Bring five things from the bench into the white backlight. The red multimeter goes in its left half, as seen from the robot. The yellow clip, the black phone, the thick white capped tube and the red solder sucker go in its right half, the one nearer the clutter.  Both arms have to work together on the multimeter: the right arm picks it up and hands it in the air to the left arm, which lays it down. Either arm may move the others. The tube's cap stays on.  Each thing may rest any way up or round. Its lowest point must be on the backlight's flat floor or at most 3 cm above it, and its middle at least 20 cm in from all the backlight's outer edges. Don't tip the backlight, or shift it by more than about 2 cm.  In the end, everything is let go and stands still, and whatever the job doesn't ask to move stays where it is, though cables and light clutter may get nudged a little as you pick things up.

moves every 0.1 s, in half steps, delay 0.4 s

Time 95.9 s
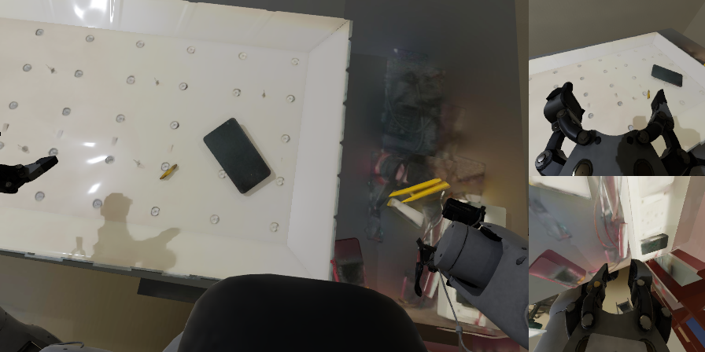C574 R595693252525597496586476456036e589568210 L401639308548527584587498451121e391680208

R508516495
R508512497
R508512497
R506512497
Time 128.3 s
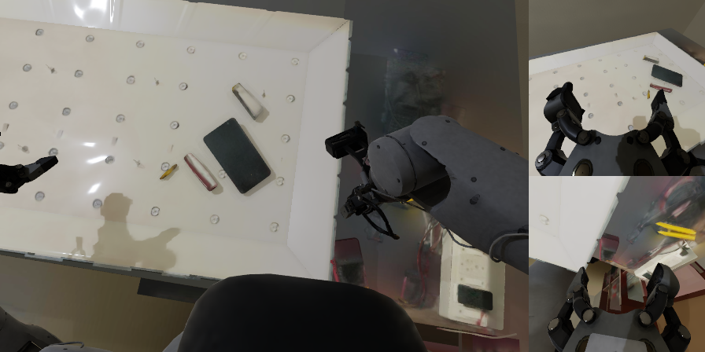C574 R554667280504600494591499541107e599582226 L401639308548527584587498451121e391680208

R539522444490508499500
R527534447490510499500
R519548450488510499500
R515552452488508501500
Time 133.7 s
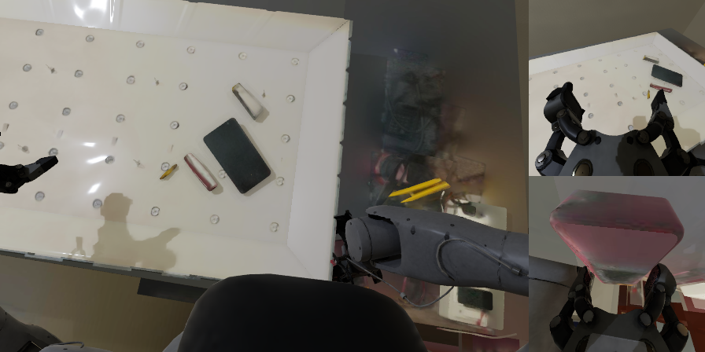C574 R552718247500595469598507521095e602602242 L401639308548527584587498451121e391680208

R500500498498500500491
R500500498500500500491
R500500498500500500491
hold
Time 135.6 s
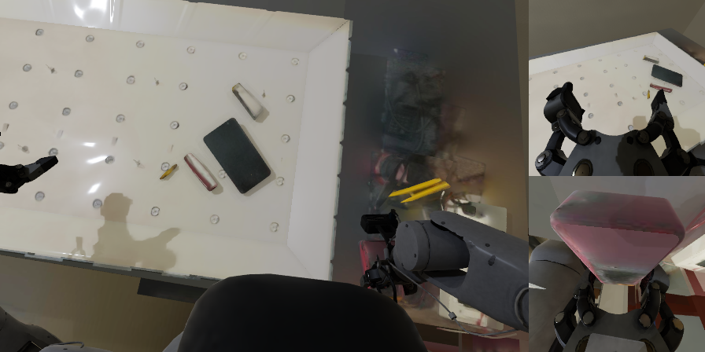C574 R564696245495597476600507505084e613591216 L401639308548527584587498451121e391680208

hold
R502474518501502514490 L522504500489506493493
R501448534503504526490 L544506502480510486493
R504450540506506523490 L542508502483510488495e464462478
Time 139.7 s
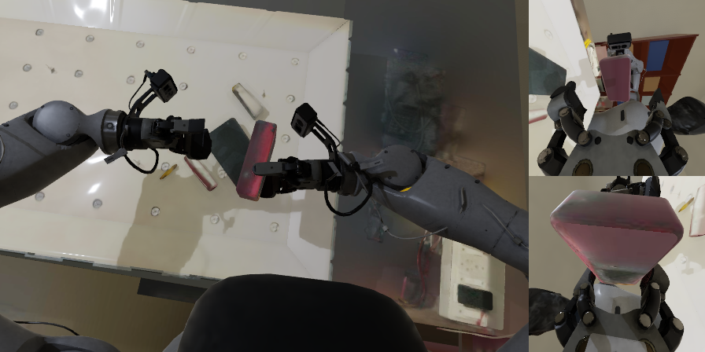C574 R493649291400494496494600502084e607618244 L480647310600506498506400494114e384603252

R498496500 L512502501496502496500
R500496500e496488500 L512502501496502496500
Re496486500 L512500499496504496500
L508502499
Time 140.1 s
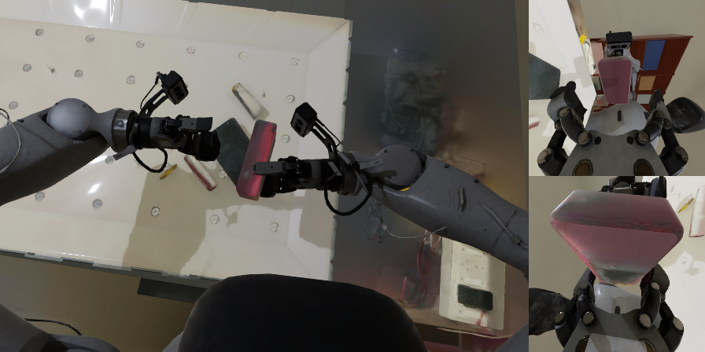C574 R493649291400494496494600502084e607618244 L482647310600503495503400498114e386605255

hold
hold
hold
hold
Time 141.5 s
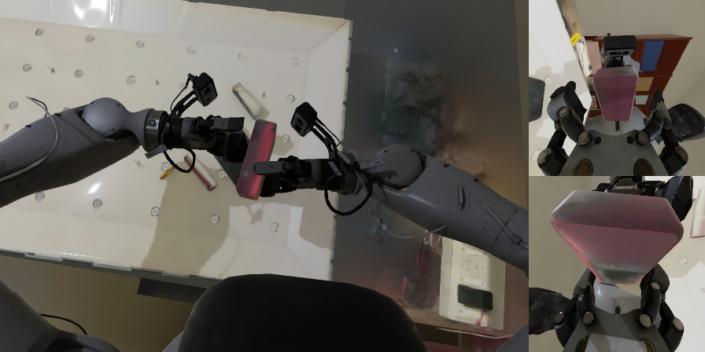C574 R493648291400493496493600502084e606617244 L496648309600501493501400501114e394604262

L512500499e498506500
L512500499e496508500
L510500499
L510500497
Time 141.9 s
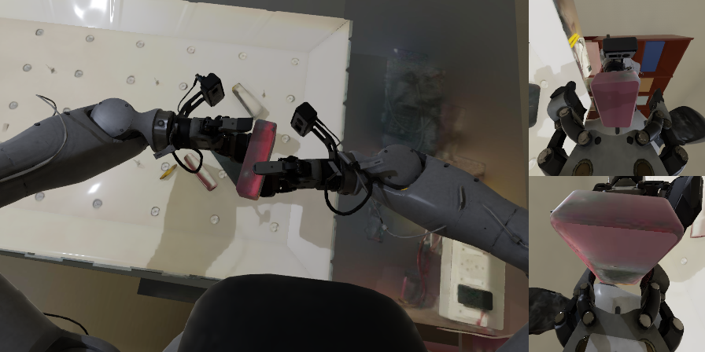C574 R493648291400493496493600502084e606617244 L499648309600501493501400501114e395604263

L506502497
hold
L502502500500498500491
L502500500500498500491
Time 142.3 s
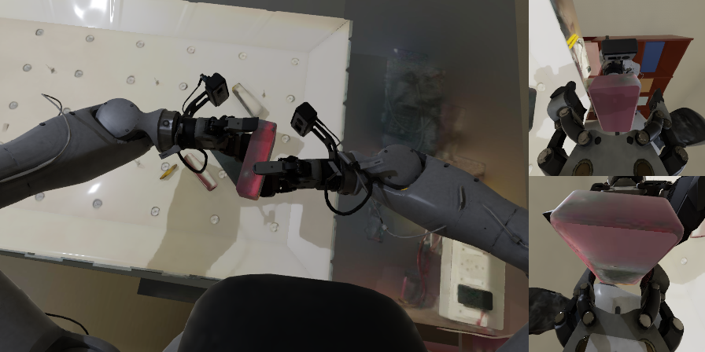C574 R493648291400493496493600502084e606617244 L502647309600501493501400501114e395605264

L500500498500500500482
L498500500500500500482
L498500500500500500482
L498500500500500500482
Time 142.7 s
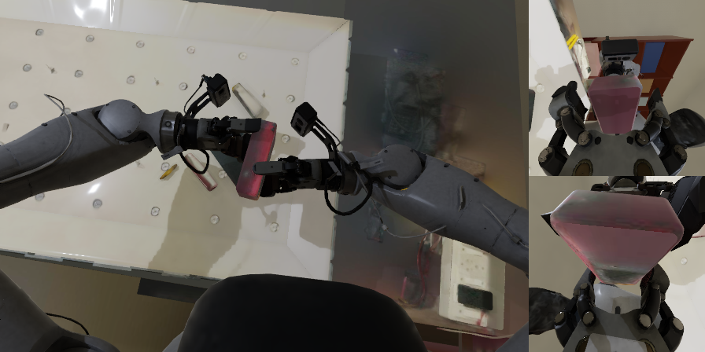C574 R493648291400493496493600502084e606617244 L502647309600500494500400501106e395605264

L500500500500500500482
L500500500500500500491
L500500500500500500491
L500500500500500500491
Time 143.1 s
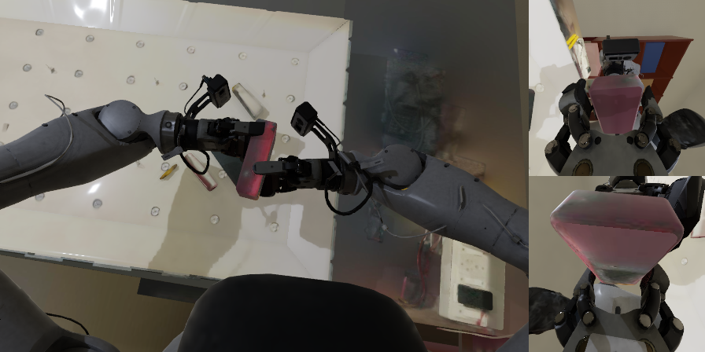C574 R493648291400493496493600502084e606617244 L502648309600500494501400501088e395605264

hold
hold
hold
R500500500500500498522
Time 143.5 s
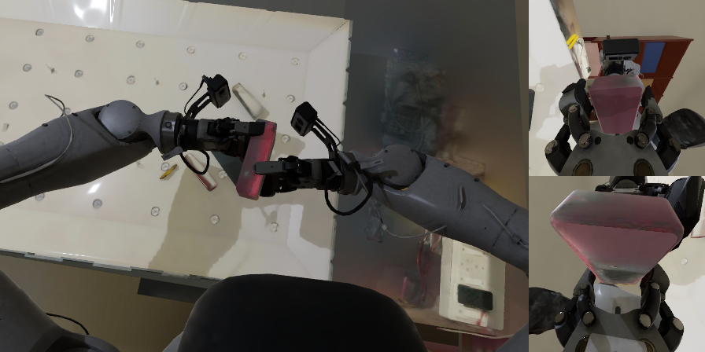C574 R493648291400493496493600502083e606617244 L502648309600500494501400501088e395605264

R500500500500500498522
R500498500500502500516
hold
hold
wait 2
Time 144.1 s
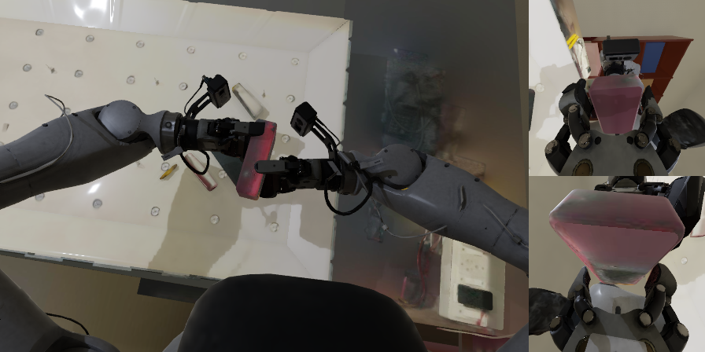C574 R493648291400494496494600502104e606616244 L502648309600501494501400501088e395605264

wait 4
R518502502 L470502503500500504490
R536502502 L440502506503500508490
R545504504 L429502513503496508490
R547504503 L431504517503496512490
R547504503 L429508517504498520490
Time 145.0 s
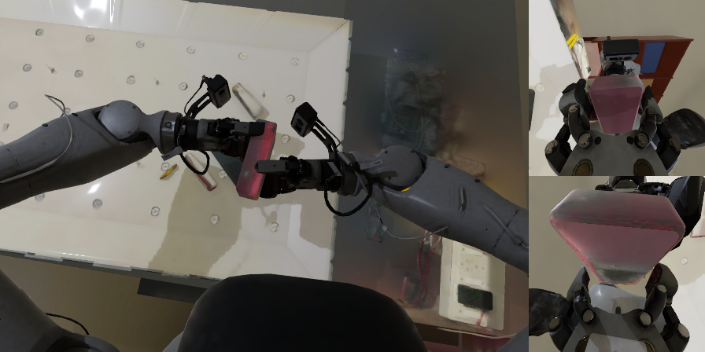C574 R494648291400493496493600502104e607617243 L500648308600502493502400501088e394605263

R545502504 L432504519506498519490
R545502504 L432504519506498519490
R547504503 L430508519506496521490
R545504506 L432506519506496521490e477500470
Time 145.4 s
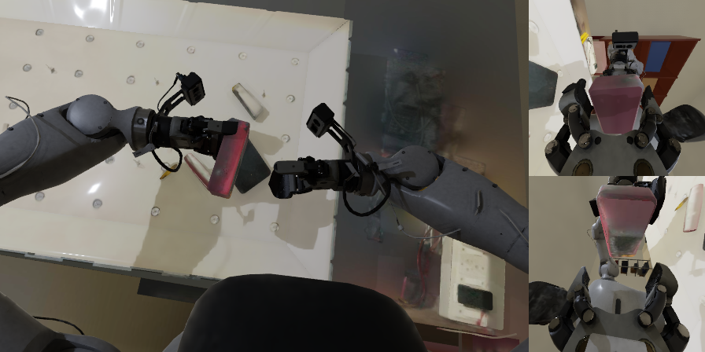C574 R503649291400493496493600502104e611617240 L486650311599512494512401500088e388604257

R526502503 L431504517506498521490e479502474
R510500503 L432502519506498521490
L434504521506496519490
L432506519506496519490
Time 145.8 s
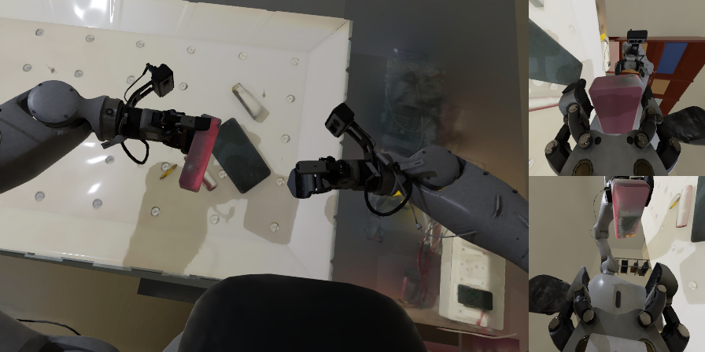C574 R512649291400494496493600502104e614618236 L472653314596528496528404497088e384602251

L429508517504498522490
L432506519506498521490
L432508519506498521490
L429508517504498522490
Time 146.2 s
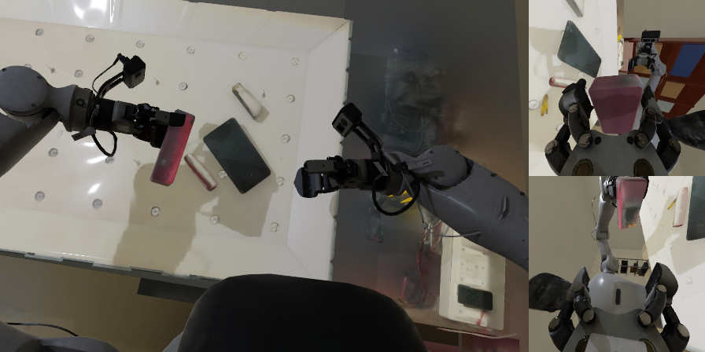C574 R513649292400494496493600502104e615618235 L458654317590543498542410493088e382601247

L433508517504496522490
L433508517506496521490
L429506517506498523490
L431506517504498522490
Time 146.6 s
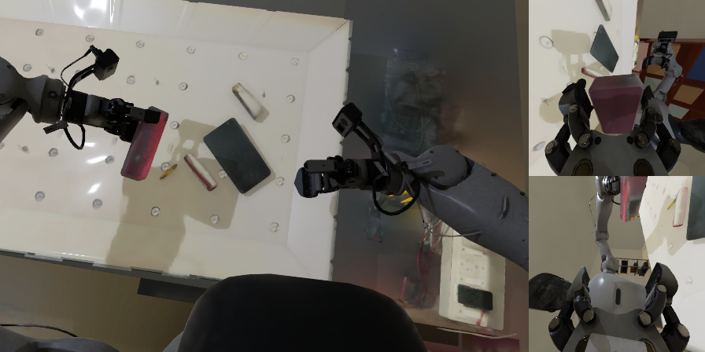C574 R513649292400494496494600502104e615618235 L444657320583556500556418491088e381600246

L433506517504498522490
L429510517504498524490
L433508517504498522490
L433508517504498522490
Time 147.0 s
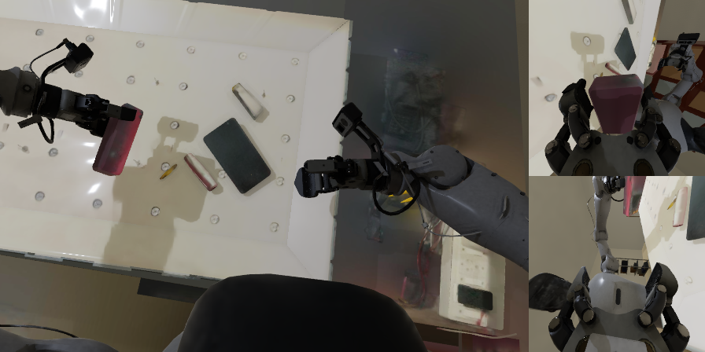C574 R513649292400494496494600502104e615618235 L430658323572569504569428489088e382598245

L429510517504498524490
L431510515504498524490
L431510515504498522490
L429510515504498522490
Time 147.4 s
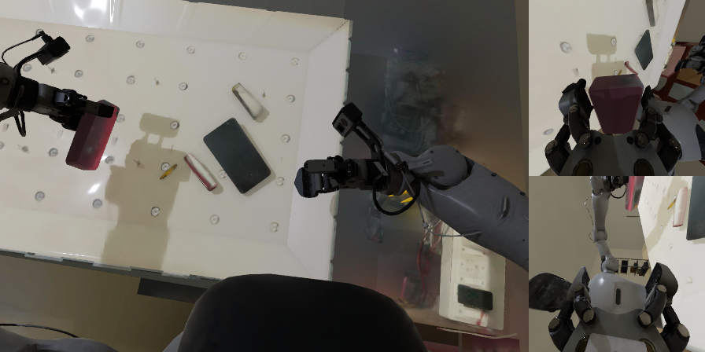C574 R513649292400494496494600502104e615618235 L416660326560579507579441487088e383596246

L431512515504498522490
L431516513504498522490
L431520515504496522490
L433520515502496520490
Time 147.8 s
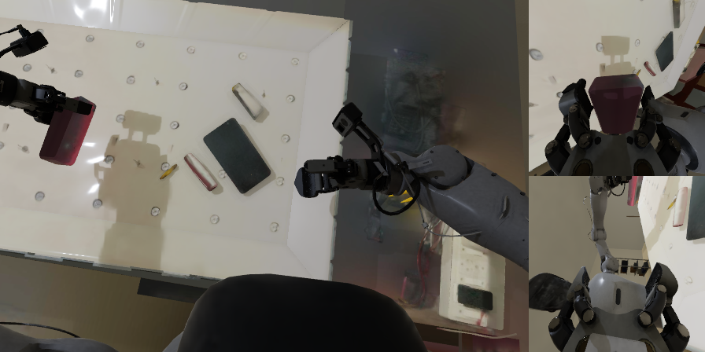C574 R513649292400494496494600502104e615618235 L402662330547588510588455486088e385595248

L439530514505498526490
L441544512505498532490
L464532504502498522490e513486505
L484538502504498518490e510484501
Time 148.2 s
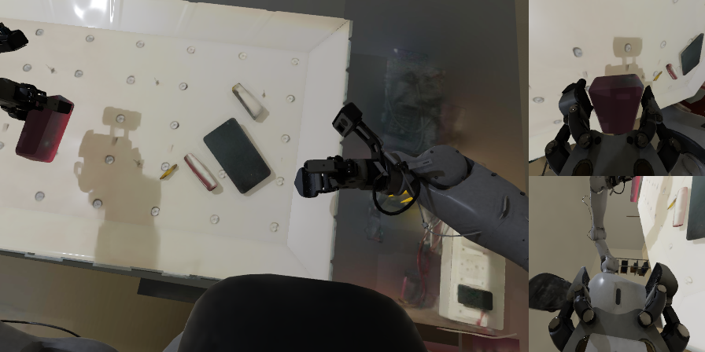C574 R513649292400494496494600502104e615618235 L388666332533593514594468487088e386595249

L492548503504500520490
L496550496502500518490
L498532498501500512490
L500526496501500508490
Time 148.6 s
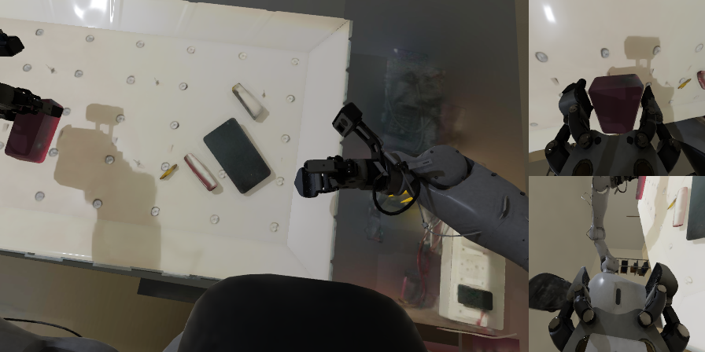C574 R513649292400494496494600502104e615618235 L380674335516597518598486488088e388594251

L498524500501500506490
L498522498499500506490
L498518500
L500514500500500504490
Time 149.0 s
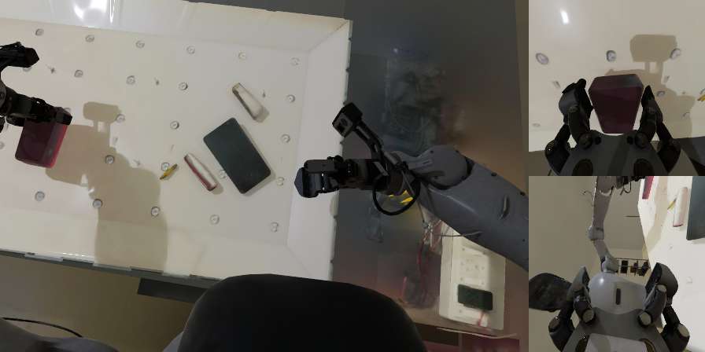C574 R513649292400494496494600502104e615618235 L379682335507598520599495488088e389593251

L498514498
L498512498500500504490
L496512500
L498512498
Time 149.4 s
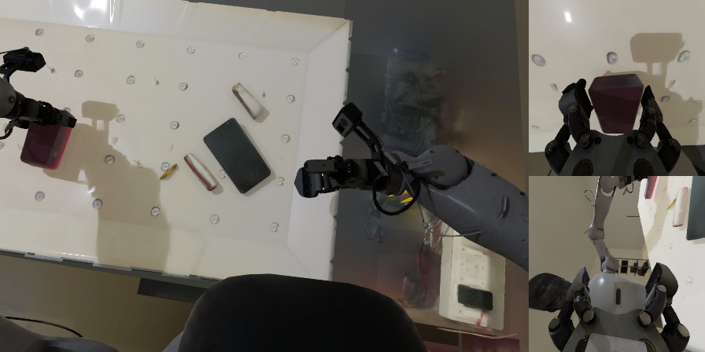C574 R513649292400494496494600502104e615618235 L379686335504598520599498488088e390593252

L498510500500500504490
L498504500
Le494504497
hold
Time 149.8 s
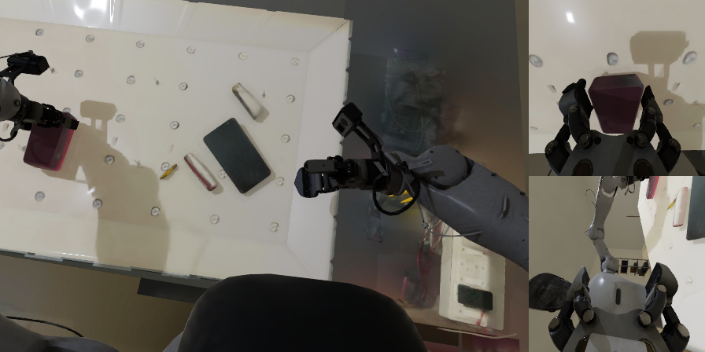C574 R513649292400494496494600502104e615618235 L379688334503598520599500488088e390593252

hold
hold
hold
hold
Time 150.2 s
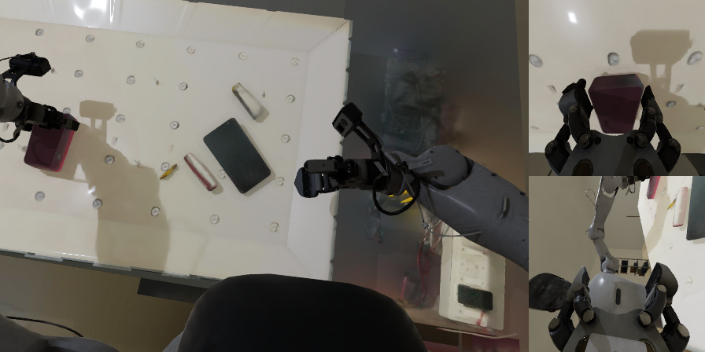C574 R513649292400494496494600502104e615618235 L379689334501598520599501488088e389594252

L500500500500500500525
L500500500500500500525
L500502500500500500517
hold
hold
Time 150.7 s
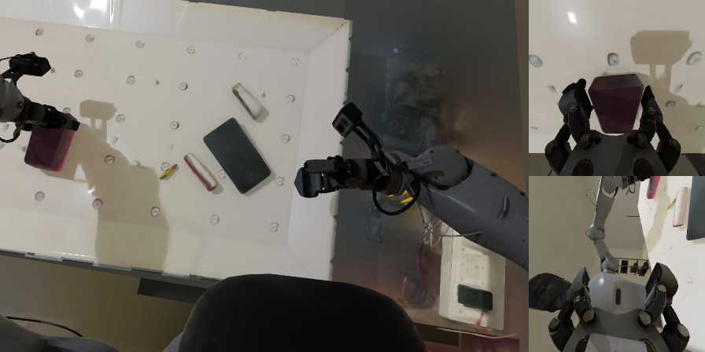C574 R513649292400494496494600502104e615618235 L379688334501598520599501488094e389594252

hold
hold
L499458492514500497500
L498414484528500495500
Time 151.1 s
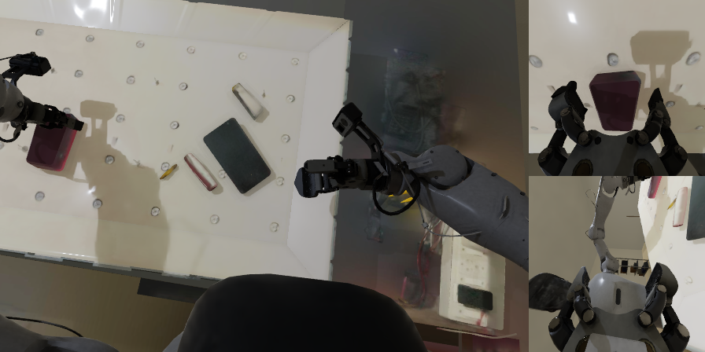C574 R513649292400494496494600502104e615618235 L379688335501598520599501488112e387593248

L501388486535500492500
L503386486535500492500
L501430490522500496500e471502429
L502476496508500497500e485510473
L504502498
hold
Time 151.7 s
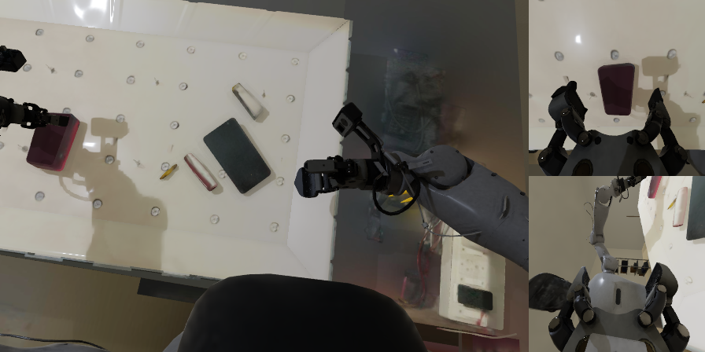C574 R513649292400494496494600502104e615618235 L378670331504591540599501488112e382589235

hold
hold
hold
hold
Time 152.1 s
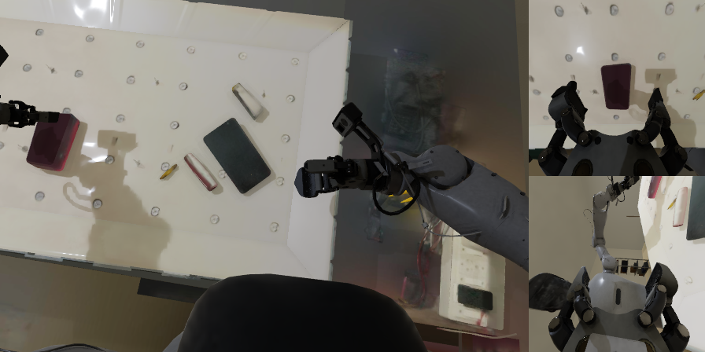C574 R513649292400494496494600502104e615618235 L378667331505590543599500488112e379589228

hold
hold
hold
hold
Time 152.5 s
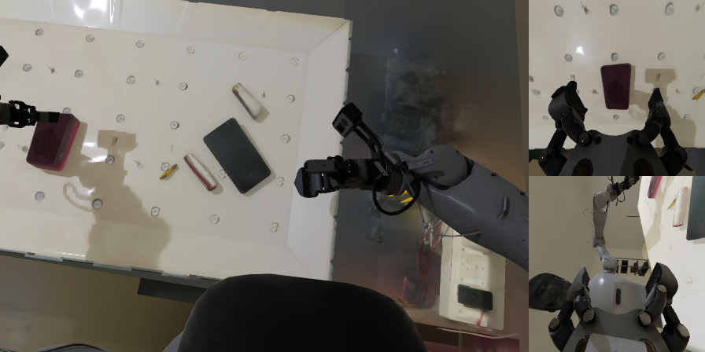C574 R513649292400494496494600502104e615618235 L379667331505590543599500488112e379590228

hold
hold
hold
hold
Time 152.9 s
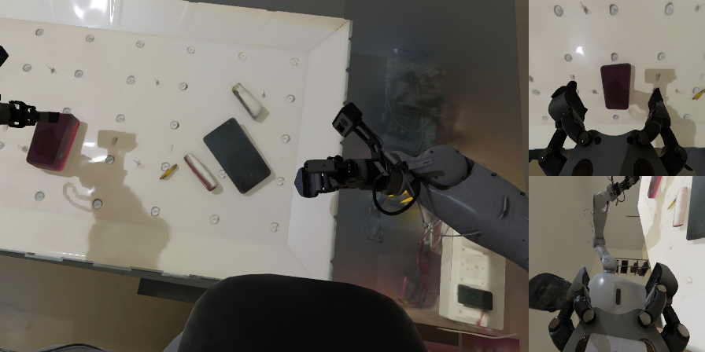C574 R513649292400494496494600502104e615618235 L379667331505590543599500488112e379590228

done
